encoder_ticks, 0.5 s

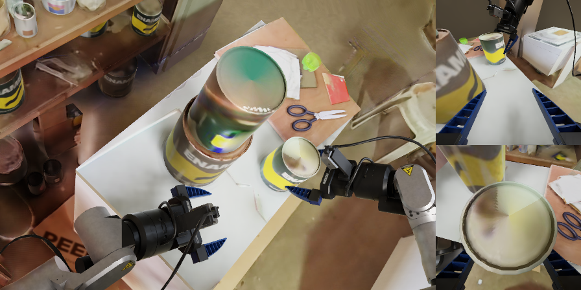R joints -58 -57 50 -55 62 -64 11, 504 -220 43, 21 64 -74, 95 -31 0, 102. L joints -1 39 -25 -131 -127 -42 -63, 321 1 79, 44 -79 -42, -87 -49 0, 102. Camera 89 239 938, 42 -23 -88, 15 -94 31
1392,1394,2616,1427,2752,1320,2168,102,2041,2494,1760,559,608,1574,1330,102

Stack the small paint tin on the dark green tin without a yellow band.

1414,1392,2613,1366,2743,1326,2157,102,2041,2494,1760,559,608,1574,1330,102
